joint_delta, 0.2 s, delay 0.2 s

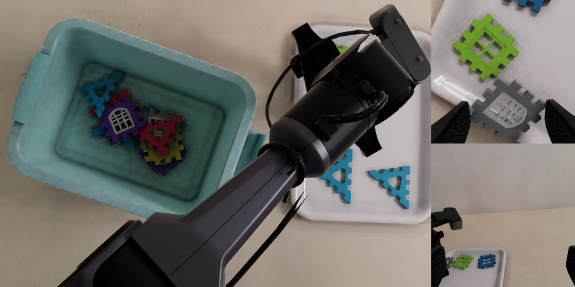R joints -3 -1 0 5 12 1, 188 -282 225, 99 11 -12, 9 -99 -12, 100. L joints -48 142 -124 0 68 12, 369 -79 48, 11 -11 -99, -84 -55 -3, 62. Camera 264 103 729, 5 -6 -100, 3 -100 7

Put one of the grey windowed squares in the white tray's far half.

L490523475494495519494
